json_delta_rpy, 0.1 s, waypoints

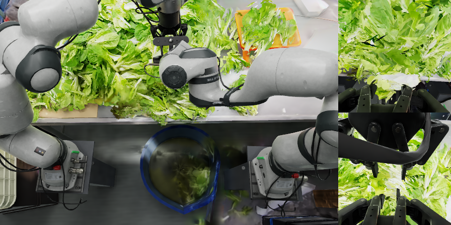R 382 2 275, 64 5 -77, 9 -100 1, 27. L 422 8 294, -26 -2 -96, 9 -100 -1, 52. Camera -152 -13 1193, 31 1 -95, 3 -100 0

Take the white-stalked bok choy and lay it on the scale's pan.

{"right": {"position": {"x": 3.6, "y": 1.4, "z": 6.1}, "rotation": {"roll": 0.5, "pitch": -0.2, "yaw": -0.2}}, "left": {"position": {"x": 2.1, "y": 0.1, "z": 11.8}, "rotation": {"roll": -0.2, "pitch": 0.0, "yaw": -0.1}}}
